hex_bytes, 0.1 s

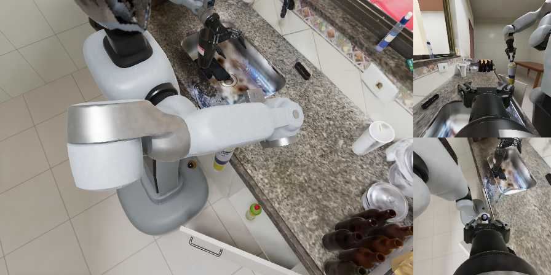R 77 742 383, -25 91 34, 94 14 30, 22. L 120 777 777, 52 18 -83, -85 0 -53, 99. Camera 999, 0 89 45, 100 0 0

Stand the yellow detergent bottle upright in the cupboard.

7187F690580380680EFFF80080080080080080003C
